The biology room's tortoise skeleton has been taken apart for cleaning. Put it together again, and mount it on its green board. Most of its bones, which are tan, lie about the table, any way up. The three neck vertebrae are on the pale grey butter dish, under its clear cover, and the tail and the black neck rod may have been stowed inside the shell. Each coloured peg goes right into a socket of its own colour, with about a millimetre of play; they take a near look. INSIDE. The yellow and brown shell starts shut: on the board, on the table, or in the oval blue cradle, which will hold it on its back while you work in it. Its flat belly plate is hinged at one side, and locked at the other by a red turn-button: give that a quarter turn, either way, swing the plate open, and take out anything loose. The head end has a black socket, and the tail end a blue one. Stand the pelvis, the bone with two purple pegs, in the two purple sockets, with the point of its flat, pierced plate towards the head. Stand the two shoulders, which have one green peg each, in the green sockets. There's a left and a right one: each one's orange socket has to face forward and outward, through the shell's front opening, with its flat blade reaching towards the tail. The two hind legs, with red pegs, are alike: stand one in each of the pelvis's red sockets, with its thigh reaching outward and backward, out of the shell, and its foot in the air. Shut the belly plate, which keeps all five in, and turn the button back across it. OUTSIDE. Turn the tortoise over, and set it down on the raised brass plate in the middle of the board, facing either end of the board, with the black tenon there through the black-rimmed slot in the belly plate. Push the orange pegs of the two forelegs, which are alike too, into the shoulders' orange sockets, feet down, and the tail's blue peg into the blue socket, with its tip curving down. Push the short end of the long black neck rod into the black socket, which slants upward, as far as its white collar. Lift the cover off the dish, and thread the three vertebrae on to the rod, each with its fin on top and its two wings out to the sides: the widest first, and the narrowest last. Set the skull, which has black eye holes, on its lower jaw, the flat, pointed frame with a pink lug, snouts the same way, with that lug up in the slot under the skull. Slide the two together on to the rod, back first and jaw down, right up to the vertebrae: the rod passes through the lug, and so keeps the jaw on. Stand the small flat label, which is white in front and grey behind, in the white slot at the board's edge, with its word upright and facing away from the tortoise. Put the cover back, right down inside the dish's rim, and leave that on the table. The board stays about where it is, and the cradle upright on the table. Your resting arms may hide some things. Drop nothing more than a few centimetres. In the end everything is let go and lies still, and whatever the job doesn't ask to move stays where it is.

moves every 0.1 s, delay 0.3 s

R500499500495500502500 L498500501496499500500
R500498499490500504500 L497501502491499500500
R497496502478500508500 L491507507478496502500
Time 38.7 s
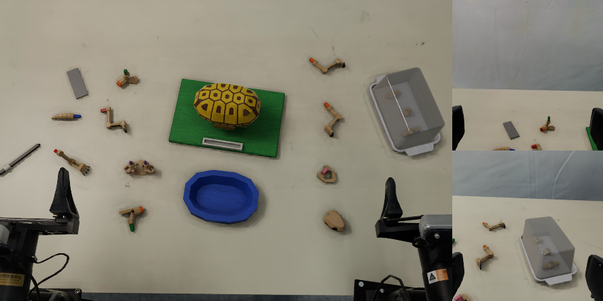C571 R572670297503525597600498497100 L425657298504500600600499496100

R493494506469499511500 L486514511467493503500
R488494511464498513500 L488520513459496503500
R484496513463497514500 L495522513455498502500
R488498509475496510500 L497516508469501500500
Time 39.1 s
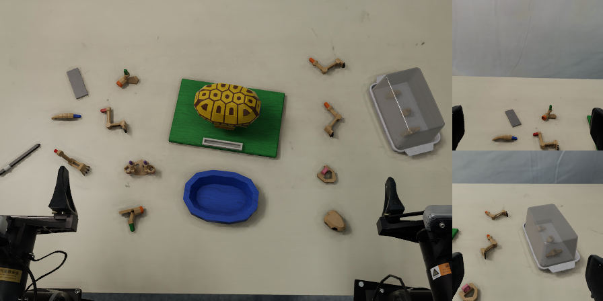C571 R572670296502535594600502497100 L425658298503510600600499497100

R483499512476494511500 L503513507472507497500
R487500508485495507500 L506507507481509495500
R487499512480496508500 L515505513475515490500
R489500511482497508500 L521499520475521485500
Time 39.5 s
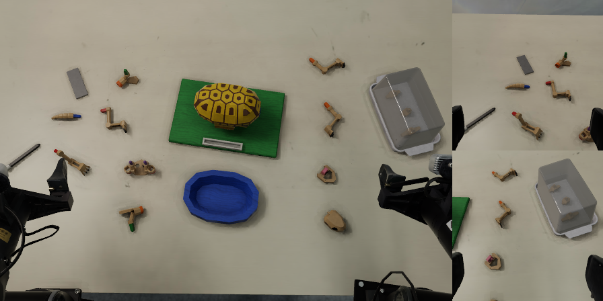C571 R569668299495568573599514493100 L422664302496552586600503502100

R489500511483498508500 L522498523475523483500
R492500506490499505500 L517496519483520484500
R495499503495500503500 L513495515490515487500
R497499501 L508496508495509492500
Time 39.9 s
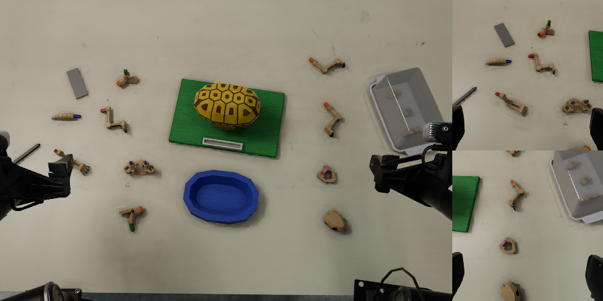C571 R564668303485582555598522495100 L425666306514575565599492489100

R498499501 L505497504498504496500
R498499501 L503499502499502498500
R498499501 L502499502
L502499502
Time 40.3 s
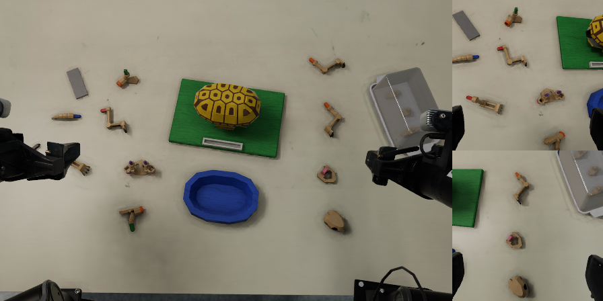C571 R563668304482585550597524494100 L428665310532579552594477476100

L502498502
L501499501
hold
hold
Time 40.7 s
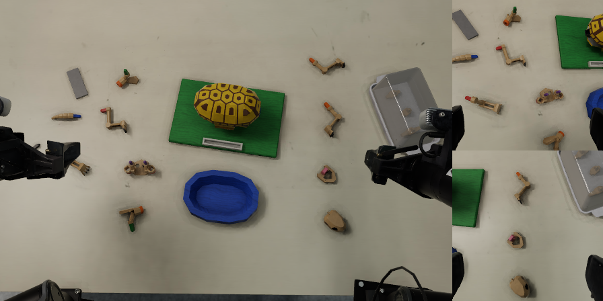C571 R563668304482585550597525494100 L428665311533579551594477476100

hold
hold
hold
R502500509500498498500
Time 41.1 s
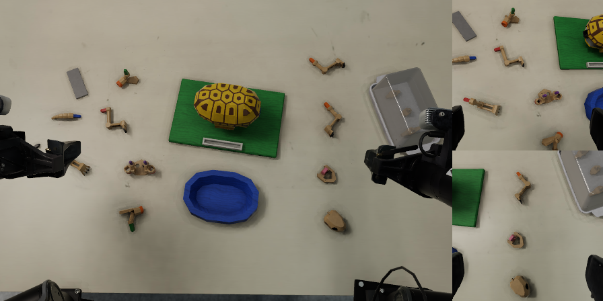C571 R563668304481585550597525494100 L429665311534579551594476475100

R504500517501497496500
R505503540501494491500
R507505559503490486500
R505512574505487482500
R502517579506485481500
R494524579506483482500
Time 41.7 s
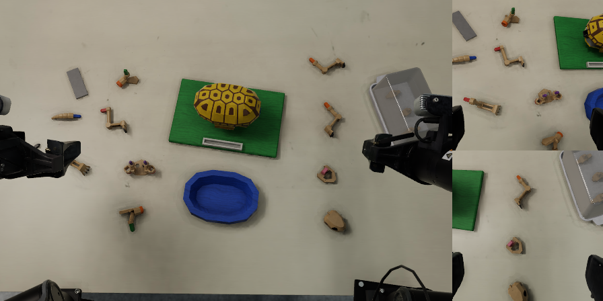C571 R563669311482586547598521497100 L429665311534579551594476475100

R488528577506482483500
R484530568506483485500
R482531559506484486500
R485523542506487490500
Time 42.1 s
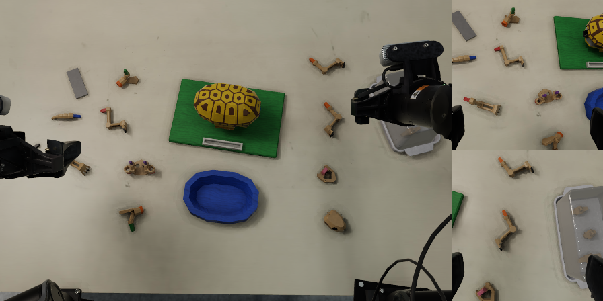C571 R562677336491588546599503513100 L429665311534579551594476475100

R489515529505490493500
R495505516504494496500
R499499509503497497500
R500496505503498498500
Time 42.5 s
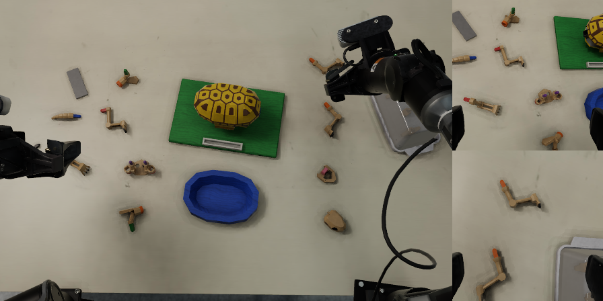C571 R556689352494588547595491529100 L428665311534579551594476475100

R501496504503498499500
R501496504
R500496503
R500497502
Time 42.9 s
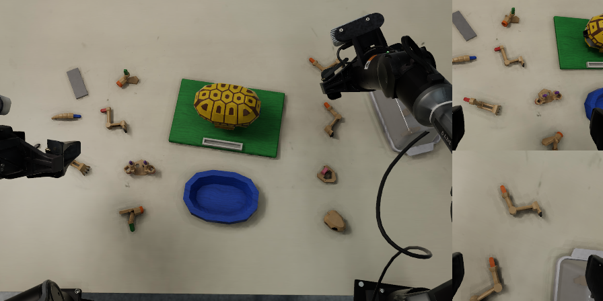C571 R556690355495588548594488532100 L428665311534579551594476475100

R500498501
hold
hold
hold
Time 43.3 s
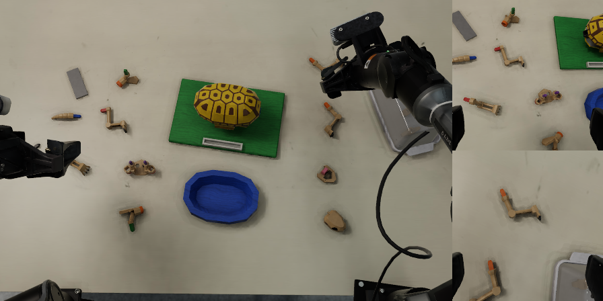C571 R556689356495587549594487533100 L428665311534579551594476475100

hold
R495501494497498500500
R491502490495495499500
R476505477490487498500
R464506466486480498500
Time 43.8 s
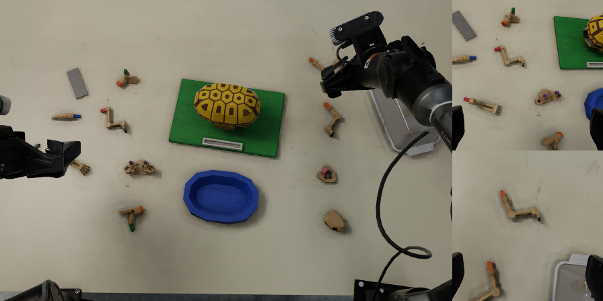C571 R556689356495587550593487533100 L428665311534579551594476475100

R446504463484470499500
R435502464485463501500
R426499478490459504500
R423501488494458506500
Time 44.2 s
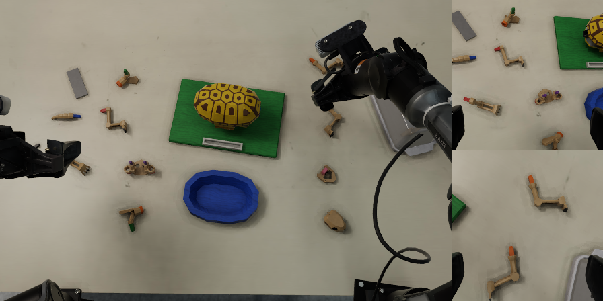C571 R548691349489591539587489548100 L428665311534579551594476475100

R422502497498460508500
R423501501501461510500
R432500500502466510500
R440500498503471509500
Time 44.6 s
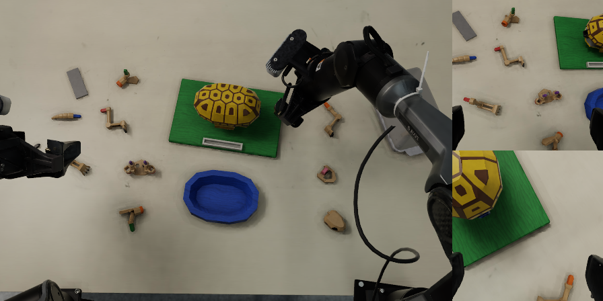C571 R525690343471593523558498581100 L428665311534579551594476475100

R457500495502479507500
R471501495501485505500
R485502495499492502500
R493502496498496501500
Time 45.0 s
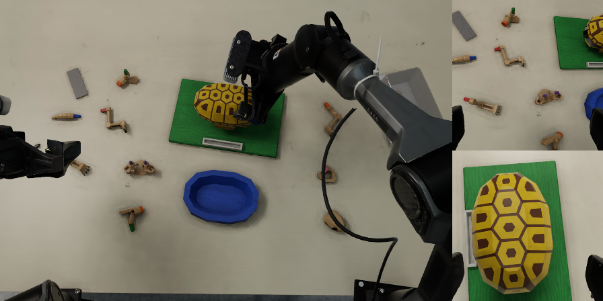C571 R503690344455588513525499597100 L428665311534579551594476475100

R497503496497498500500
R498503496497498500500
R497503496
R498503496
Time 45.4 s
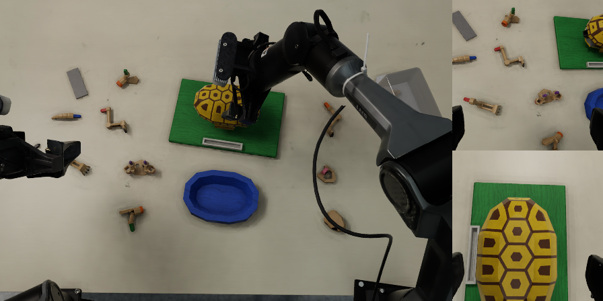C571 R498690344451586511517497598100 L429665311534579551594476475100

R498502497
R499501498
hold
hold
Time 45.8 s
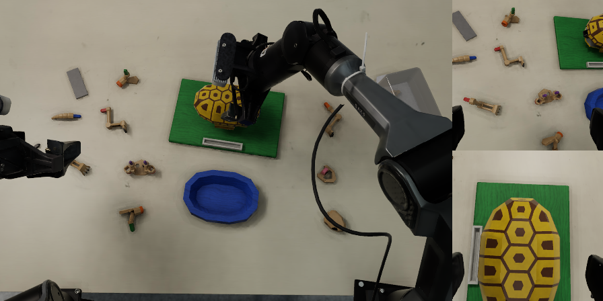C571 R498690344451587509516499599100 L429665311534579551594476475100

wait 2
R496506500
R492512500
R488520500
R485526501501501501500
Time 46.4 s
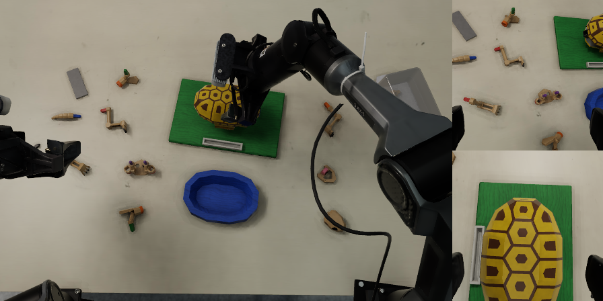C571 R497690344451587508516500599100 L428665311534579551594476475100

R486524503
R489522503
R494514502
R498508502
